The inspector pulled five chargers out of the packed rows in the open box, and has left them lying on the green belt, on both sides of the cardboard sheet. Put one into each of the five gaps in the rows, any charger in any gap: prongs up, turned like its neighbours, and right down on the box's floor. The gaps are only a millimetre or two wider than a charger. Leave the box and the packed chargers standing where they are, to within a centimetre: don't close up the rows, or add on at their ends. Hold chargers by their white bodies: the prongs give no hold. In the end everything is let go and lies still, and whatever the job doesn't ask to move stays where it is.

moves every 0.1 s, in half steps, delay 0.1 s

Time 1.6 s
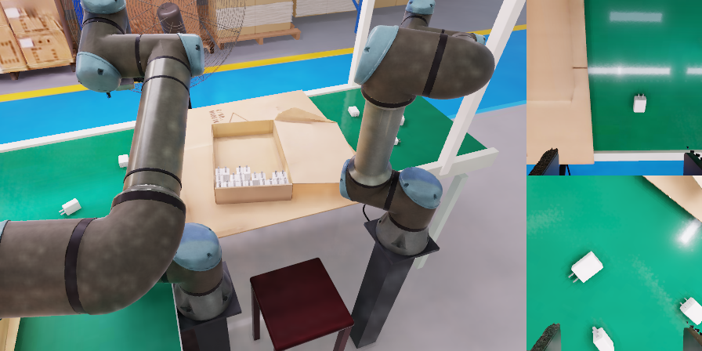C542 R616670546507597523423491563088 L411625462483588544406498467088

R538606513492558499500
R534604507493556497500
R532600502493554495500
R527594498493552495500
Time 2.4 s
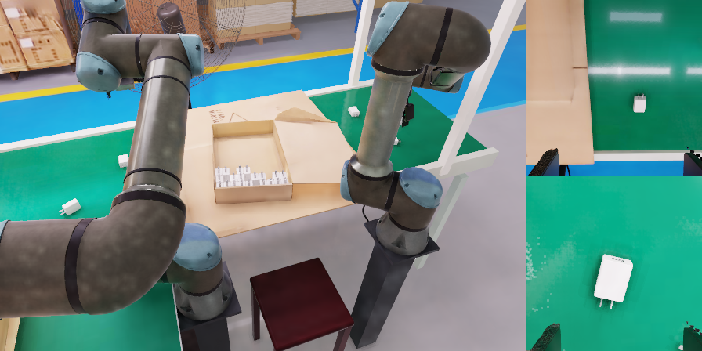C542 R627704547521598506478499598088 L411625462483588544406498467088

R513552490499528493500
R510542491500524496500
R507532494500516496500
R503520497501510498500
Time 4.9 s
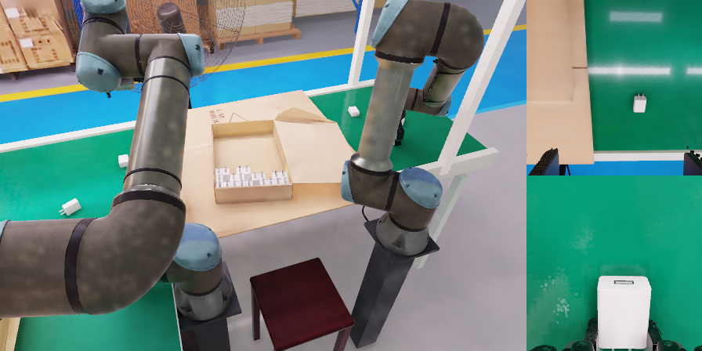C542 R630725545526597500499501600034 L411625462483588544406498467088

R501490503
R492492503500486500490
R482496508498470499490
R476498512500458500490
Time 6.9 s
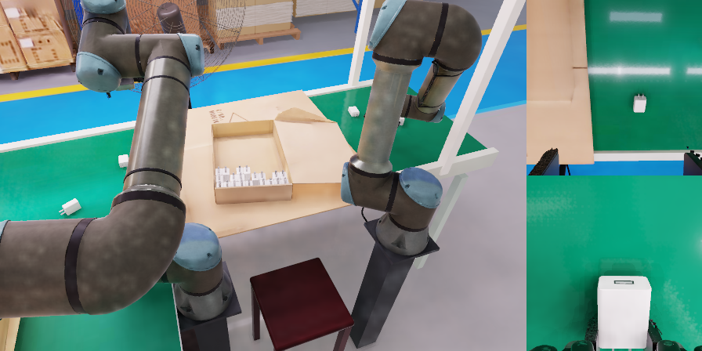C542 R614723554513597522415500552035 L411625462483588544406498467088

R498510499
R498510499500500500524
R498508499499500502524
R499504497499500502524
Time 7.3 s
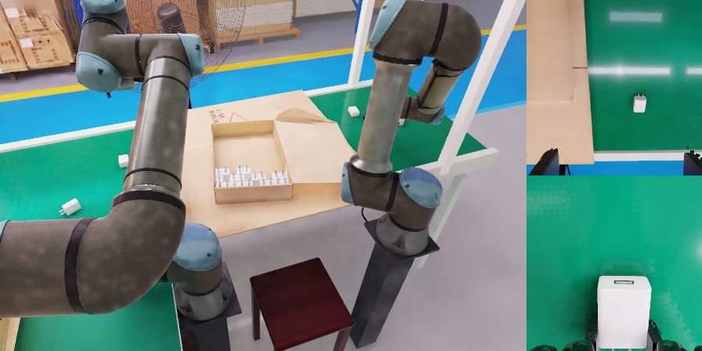C542 R613724554513596523413500549038 L411625462483588544406498467088

R499502497500500500517
R501498498484500507500
R502496501470500516500
R502490505459500522500
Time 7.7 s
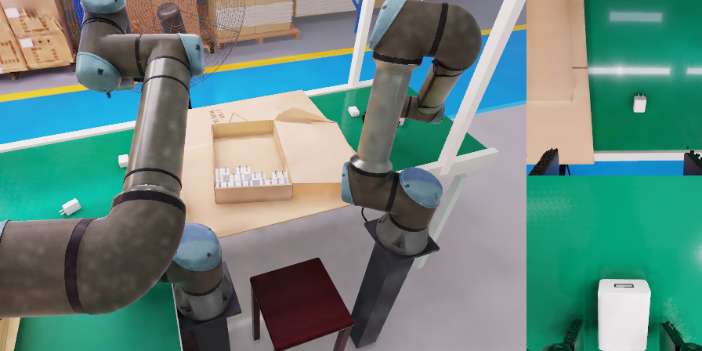C542 R613725554510598518413500549059 L411625462483588544406498467088

R502492505461500523500
R502492505459500522500
R503494503461500523500
R503492503459500522500
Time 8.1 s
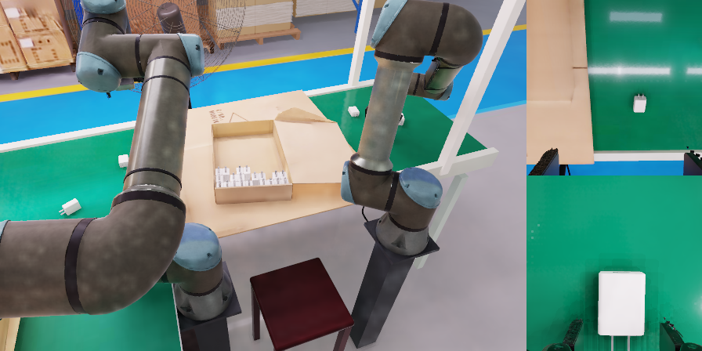C542 R613723555496600493413500549059 L411625462483588544406498467088

R502494501461500523500
R503492503459500522500
R503492503459500522500
R502492505459500522500
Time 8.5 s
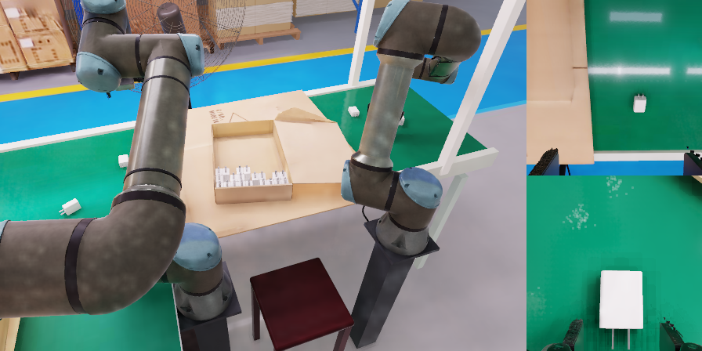C542 R614722555483593468412500548059 L411625462483588544406498467088

R502492505461502523500
R501496503474502516500
R502498501489500506500
hold
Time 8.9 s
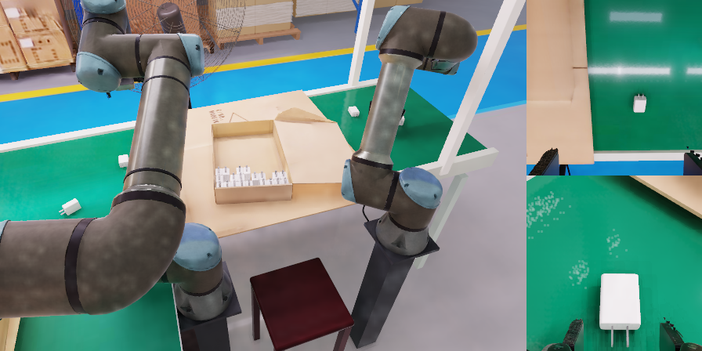C542 R614720556472582450413500549059 L411625462483588544406498467088

hold
hold
hold
R496510494499502502500
R494520489
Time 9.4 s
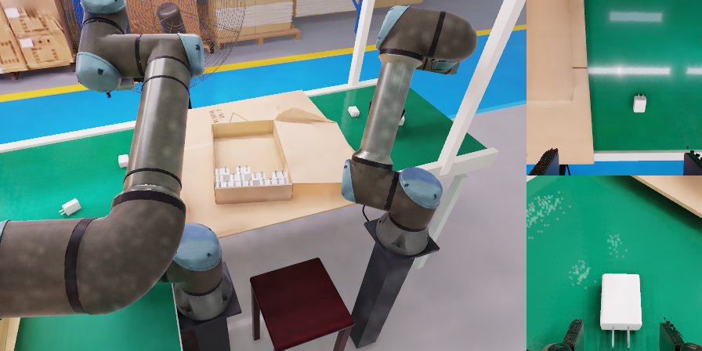C542 R614720556472582450413500548059 L411625462483588544406498467088

R493524486
R496522490
R497518492
R498512495500502500460
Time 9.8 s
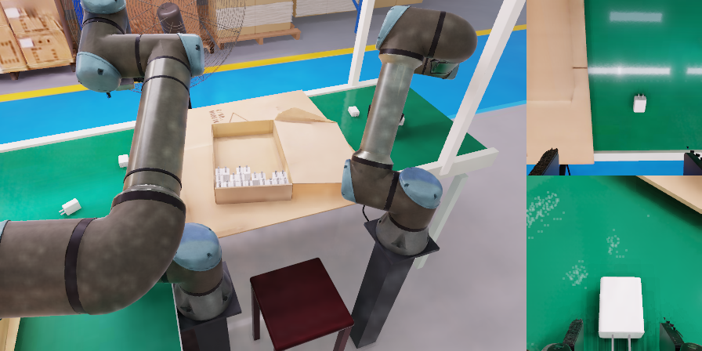C542 R613724554471582450413499549059 L411625462483588544406498467088

R498508495500502500460
R499502497500502500460
R502498501500500500460
R502496501500500500466
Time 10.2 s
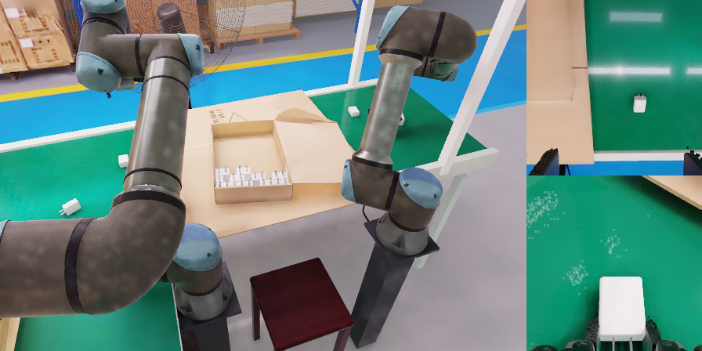C542 R612725553471582450413499550034 L411625462483588544406498467088

R502496501500500500467
R502486501501500498467
R502474501
R501466503509488506490
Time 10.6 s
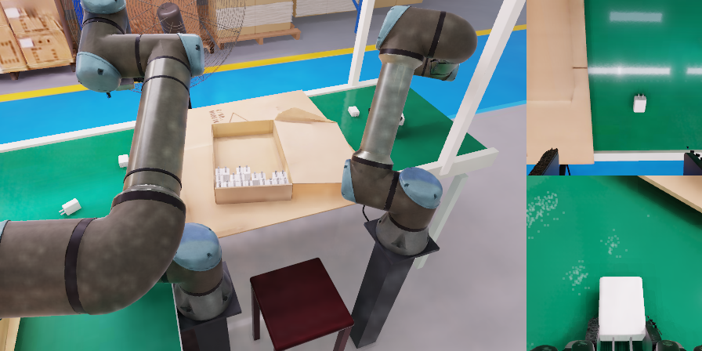C542 R613724553471582450413500550034 L411625462483588544406498467088

R500466504519476512490
R499466502528466517490
R500466500528466517490
R500478500517478511490
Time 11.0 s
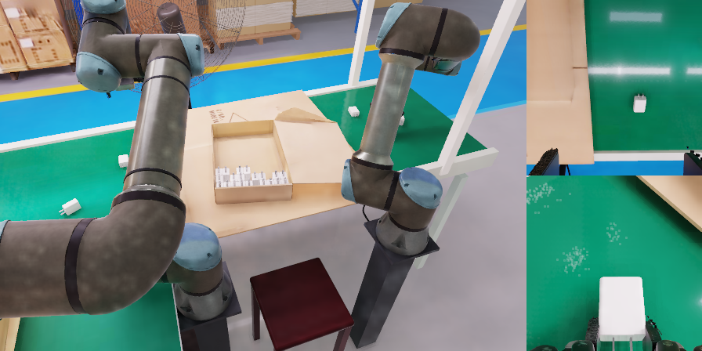C542 R613718553472585456407488536034 L411625462483588544406498467088

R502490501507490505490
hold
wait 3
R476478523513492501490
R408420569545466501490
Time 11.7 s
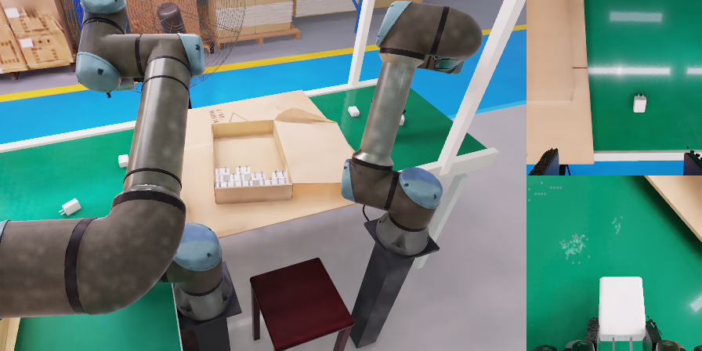C542 R612716553472587458405483528034 L411625462483588544406498467088

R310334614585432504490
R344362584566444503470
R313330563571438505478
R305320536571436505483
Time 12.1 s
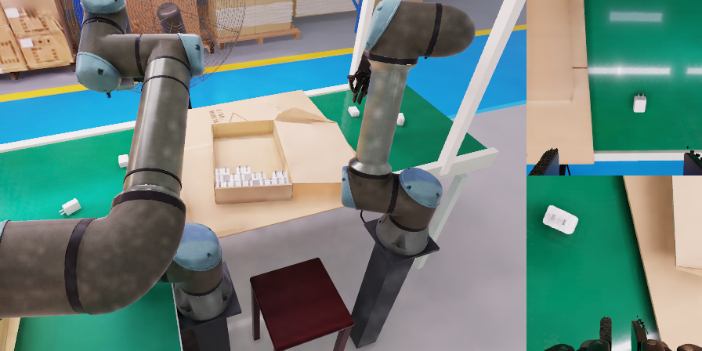C542 R586692569480597488403478488002 L411625462483588544406498467088

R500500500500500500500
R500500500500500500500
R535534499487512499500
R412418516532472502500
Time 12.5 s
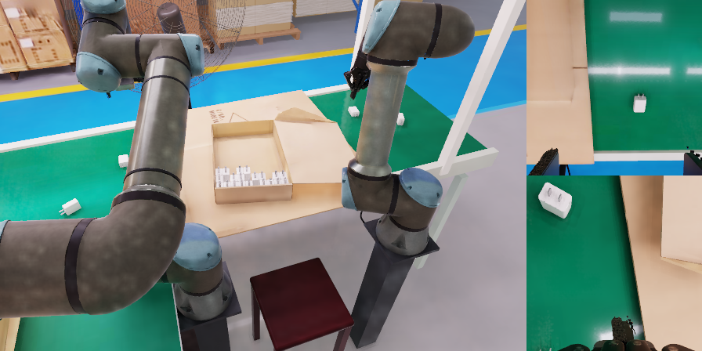C542 R579685571480598497405480477000 L411625462483588544406498467088

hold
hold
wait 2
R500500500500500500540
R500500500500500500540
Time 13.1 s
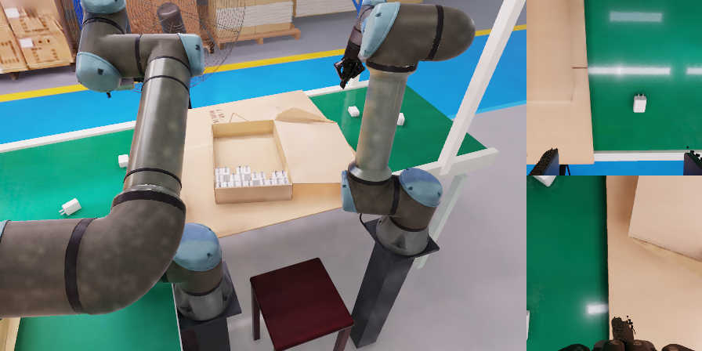C542 R573680572479598502407481470002 L411625462483588544406498467088

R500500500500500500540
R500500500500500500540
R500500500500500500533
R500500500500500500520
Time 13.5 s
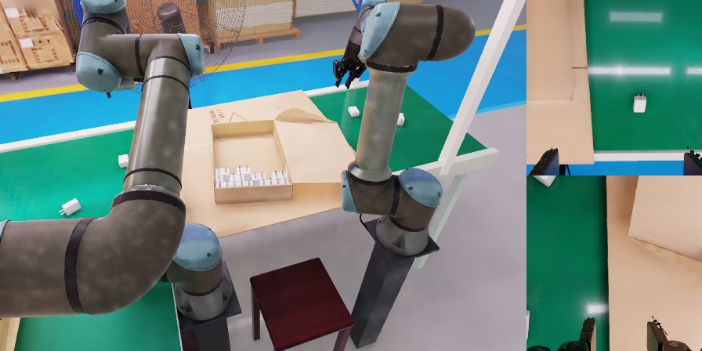C542 R573680572479598502407481470047 L411625462483588544406498467088

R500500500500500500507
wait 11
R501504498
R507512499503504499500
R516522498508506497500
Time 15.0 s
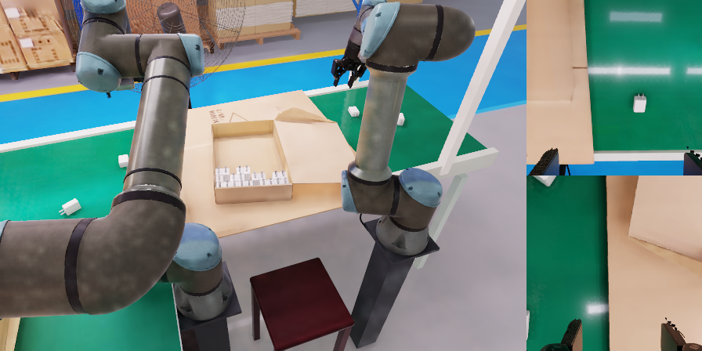C542 R573680572479598503406481470060 L411625462483588544406498467088

R527532498510512496500
R535540494513514494500
R540548490516518493500
R545550484518520492500
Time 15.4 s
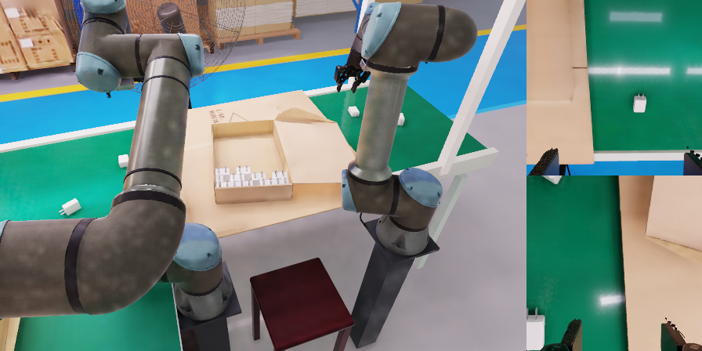C542 R579687572483598512404486477060 L411625462483588544406498467088

R548552476521524491500
R551552469521526491500
R552550461523526492500
R551546454525526493500
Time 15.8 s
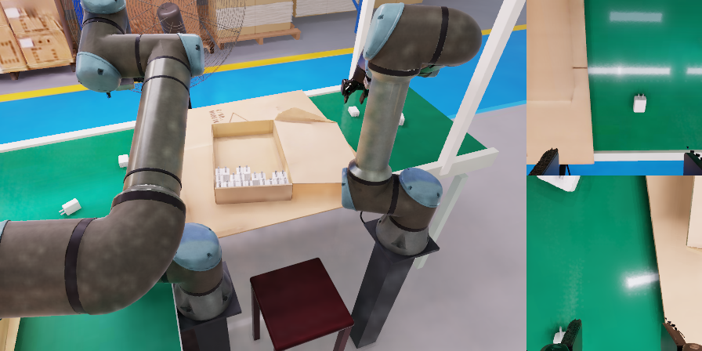C542 R586696568490596525401493489060 L411625462483588544406498467088

R549540448525526493500
R545534442525528493500
R540526438525526493500
R536522432525526493500
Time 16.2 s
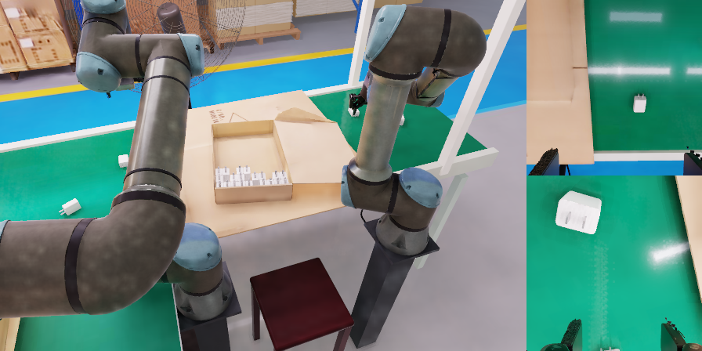C542 R596703557501591542400498507060 L411625462483588544406498467088

R530516435522522494500
R525510437519522495500
R520504444517518496500
R516502450514516497500
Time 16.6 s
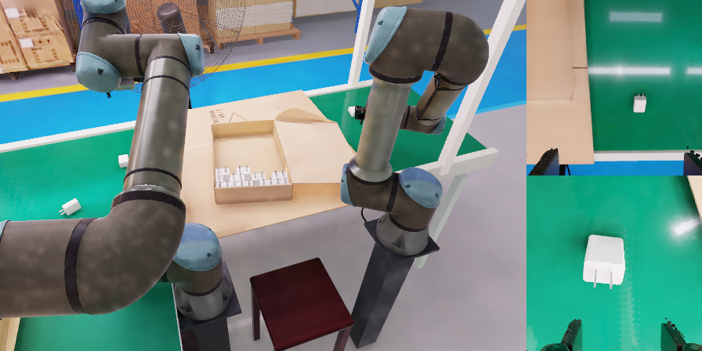C542 R600706547510585551402500519060 L411625462483588544406498467088

R511500461510510497500
R505500476507506499500
R503498488
hold
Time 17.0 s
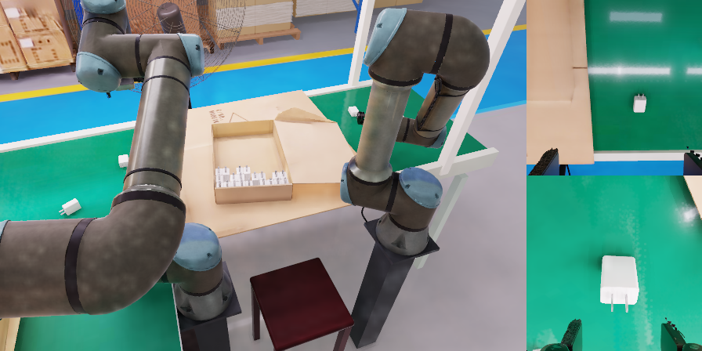C542 R602706541514582556403500525060 L411625462483588544406498467088

hold
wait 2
R500512500500504500500
R499524502500508500500
R499534504500510500500
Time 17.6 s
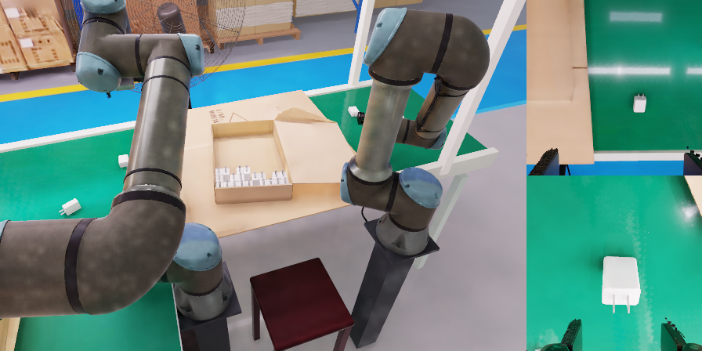C542 R602707541515582556403500526060 L411625462483588544406498467088

R499528502500506500500
R499528502
R500528500
R500534500
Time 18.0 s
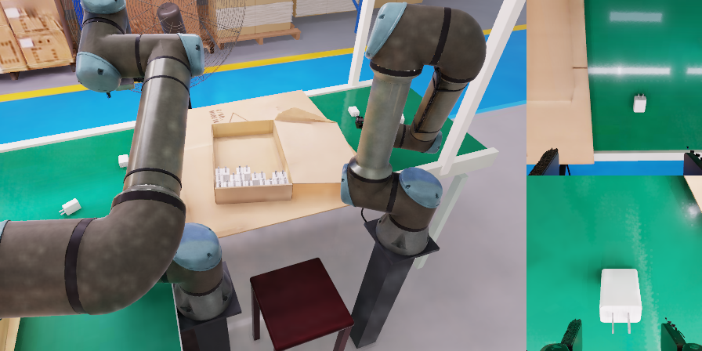C542 R602712541517582555404500529060 L411625462483588544406498467088

R499528497
R498522499
R500512500500500500460
R500508500500500500460
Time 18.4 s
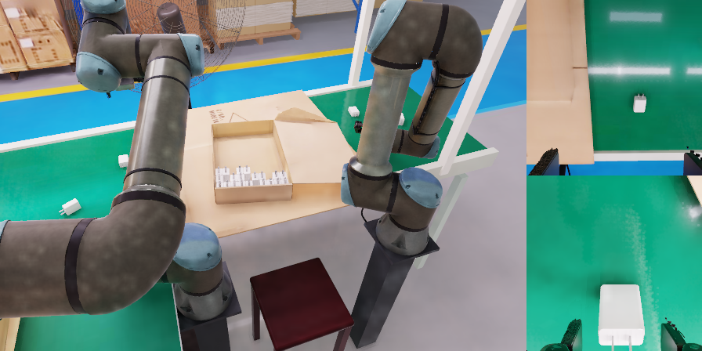C542 R602716541517582555404500529060 L411625462483588544406498467088

R500502500500500500460
R500500500500500500460
R500498500498500499467
R500498500500500500467
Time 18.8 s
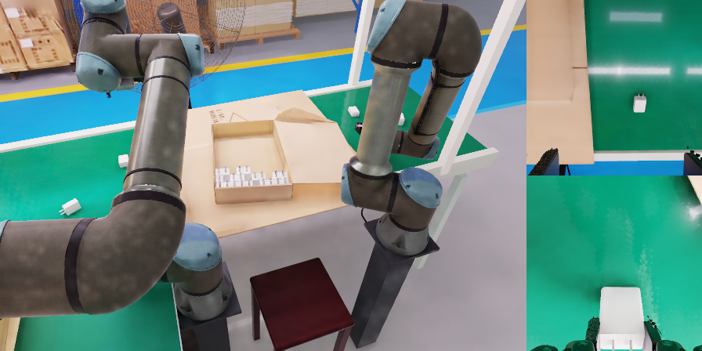C542 R602717541517582555404500529034 L411625462483588544406498467088

R500486500500500500467
R499474502
R500466500496518500490
R502464501493534501490
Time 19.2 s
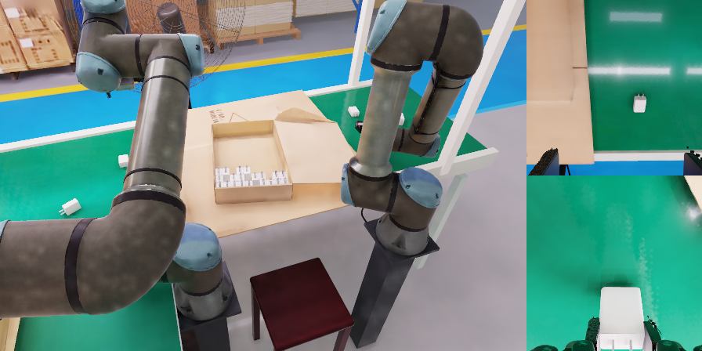C542 R602714541517582554405500530034 L411625462483588544406498467088

R502464501490546503490
R502464501490544503490
R500464500490544503490
R500464500491544501490
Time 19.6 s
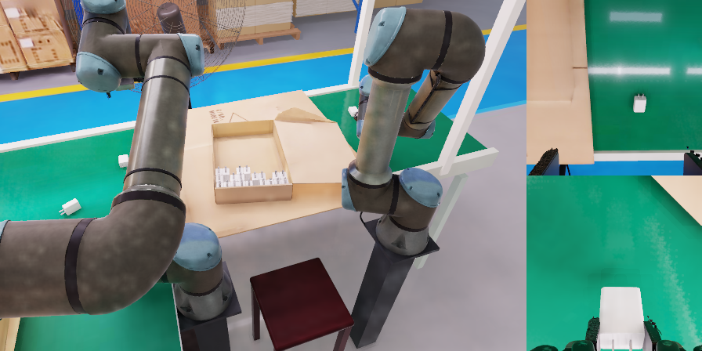C542 R603709541529586543416501554034 L411625462483588544406498467088

R502464501491546501490
R502464501491546501490
R500464500492546503490
R501464498492546503490
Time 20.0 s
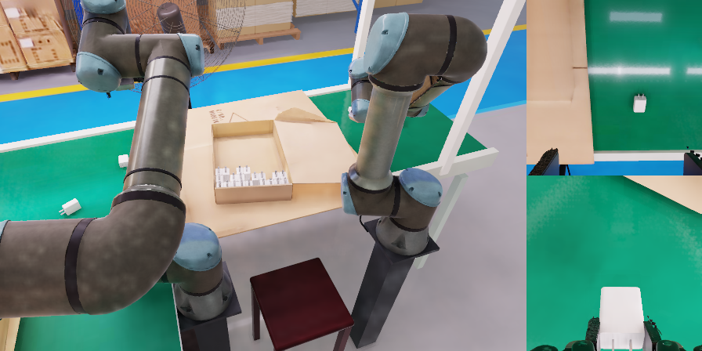C542 R603703540538588528434505575034 L411625462483588544406498467088

R500464500490544503490
R500464500491544501490
R498466499490544503490
R499468497490546503490
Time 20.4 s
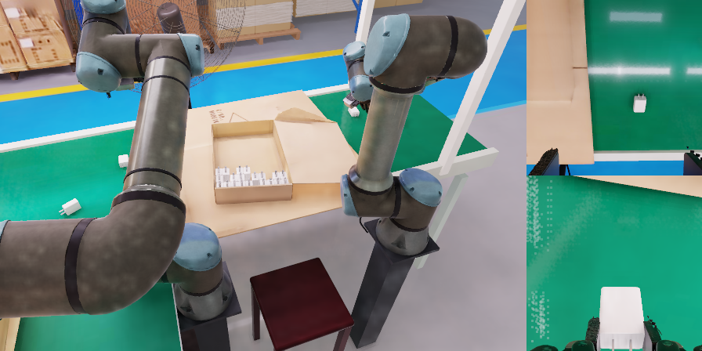C542 R603696540542590511458509590034 L411625462483588544406498467088

R500466500490546503490
R500466500491546501490
R500466500493536501490
R500468500493528501490
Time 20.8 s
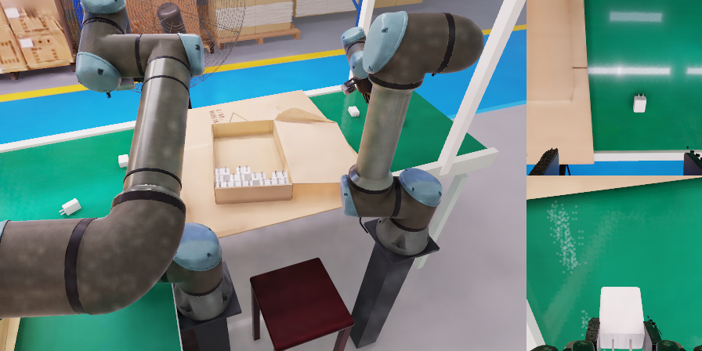C542 R603690539542591494484514598034 L411625462483588544406498467088

R500468500497514501490
R501466503500506500490
R499466502
R501464503
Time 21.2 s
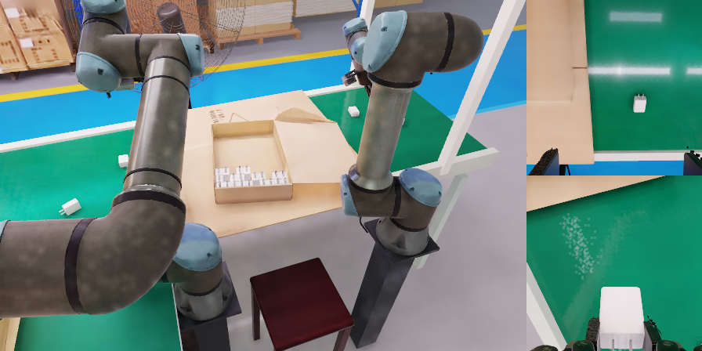C542 R603685539540591488493516598034 L411625462483588544406498467088

R499476502
R499488502
hold
hold
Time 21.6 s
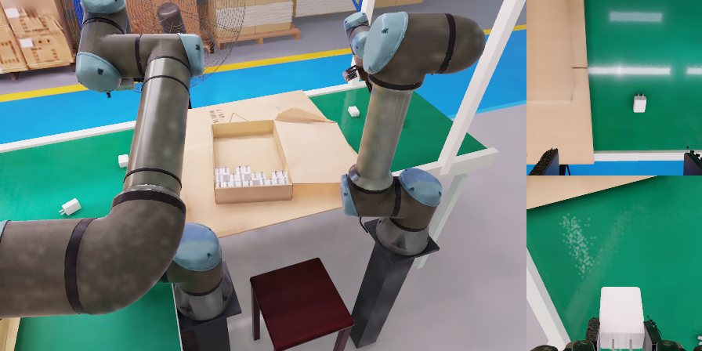C542 R603681539540591488493516598034 L411625462483588544406498467088

hold
R488500502
R453502505
R402506504500498504490
R347512499501498507490
R306514485501498507490
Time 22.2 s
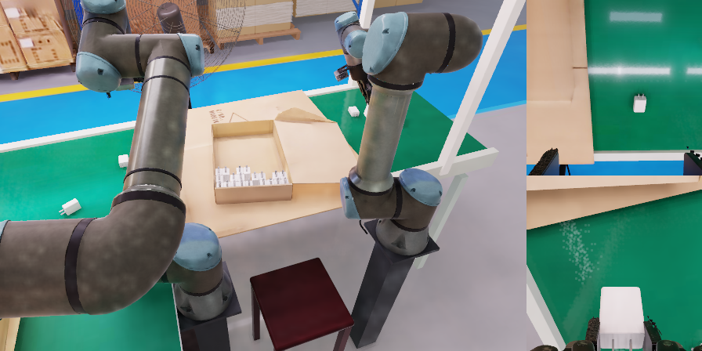C542 R592682540539591489492515599034 L411625462483588544406498467088

R271516465502498505490
R248516434500498504490
R238518400
R241518367497500501490
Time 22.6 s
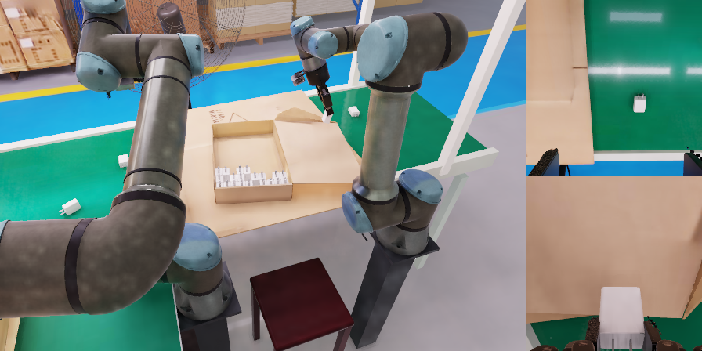C542 R551684532536593490491514599034 L411625462483588544406498467088

R257518338496500499490
R281516320495500496490
R314514312496502494490
R348510314499502493490
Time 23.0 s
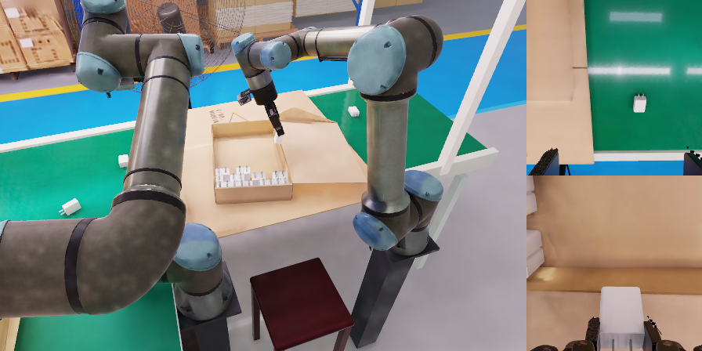C542 R508687503537592488491516598034 L411625462483588544406498467088

R385508334500502494490
R420506367500500494490
R453506417
R481504462
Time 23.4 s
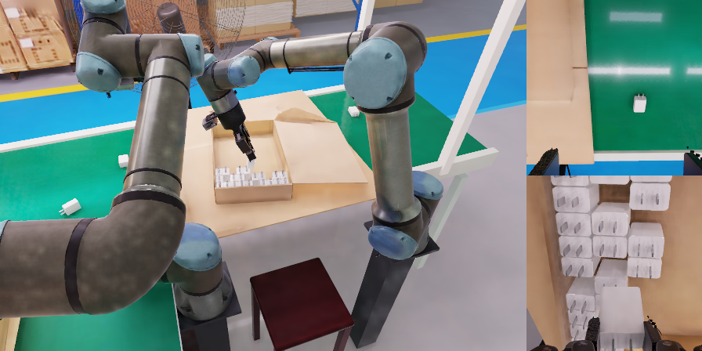C542 R487688474541590488492517598034 L411625462483588544406498467088

R497502492
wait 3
R502508501
R502516501
R502522501
